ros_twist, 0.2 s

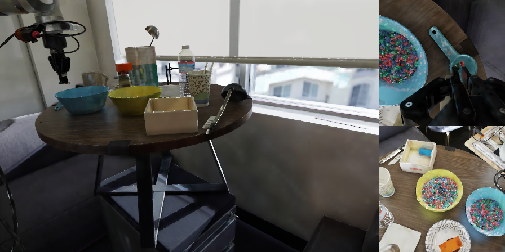R 524 295 97, -2 2 -100, 8 100 2, 13. Camera 72 -604 233, 76 54 -37, 56 -83 -5

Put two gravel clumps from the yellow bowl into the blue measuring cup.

twist: {linear: {x: -0.007, y: 0.028, z: -0.061}, angular: {x: -0.02, y: -0.01, z: -0.06}}
gripper: {position: 0.000}
